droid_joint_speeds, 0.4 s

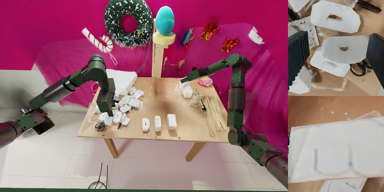R joints 147 -84 -83 -69 28 98 -26, 771 -265 111, 47 43 -77, 50 -85 -17, 69. L joints -142 -81 150 -104 -55 117 13, 545 176 89, 0 0 -100, -100 -1 0, 56. Torso joints 572. Base. Head 0 46. Camera 142 2 608, 70 1 -72, 1 -100 0

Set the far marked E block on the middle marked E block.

[-0.11, 0.05, 0.03, -0.12, 0.05, 0.05, -0.02, 0.23, 0.00, 0.00, 0.00, 0.00, 0.00, 0.00, 0.00, 0.34, 0.000, 0.000, 0.000, 0.000, 0.00, 0.00]
